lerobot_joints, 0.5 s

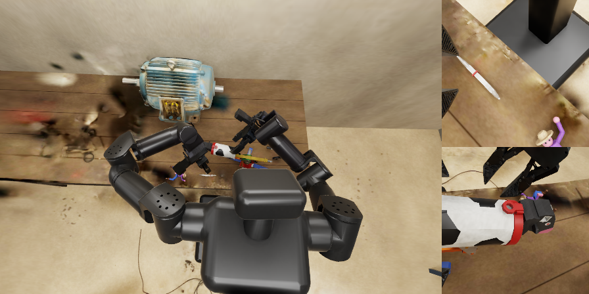R joints -38 -15 48 -99 12 76 86, 344 54 204, -34 57 -74, 86 -14 -50, 91. L joints -57 56 -79 -112 -69 -76 -34, 230 189 129, -18 -16 -97, 69 68 -24, 36. Camera 50 92 1179, 29 2 -96, 8 -100 0
{"right_j1.pos": -38.2, "right_j2.pos": -14.6, "right_j3.pos": 48.4, "right_j4.pos": -98.9, "right_j5.pos": 11.7, "right_j6.pos": 76.5, "right_j7.pos": 85.8, "right_grip.pos": 88, "left_j1.pos": -57.4, "left_j2.pos": 56.2, "left_j3.pos": -78.7, "left_j4.pos": -111.6, "left_j5.pos": -68.5, "left_j6.pos": -75.9, "left_j7.pos": -34.2, "left_grip.pos": 34}

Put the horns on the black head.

{"right_j1.pos": -38.2, "right_j2.pos": -14.6, "right_j3.pos": 48.4, "right_j4.pos": -98.9, "right_j5.pos": 11.7, "right_j6.pos": 76.5, "right_j7.pos": 85.8, "right_grip.pos": 88, "left_j1.pos": -61.9, "left_j2.pos": 50.0, "left_j3.pos": -92.5, "left_j4.pos": -126.0, "left_j5.pos": -104.1, "left_j6.pos": -77.5, "left_j7.pos": -15.2, "left_grip.pos": 33}
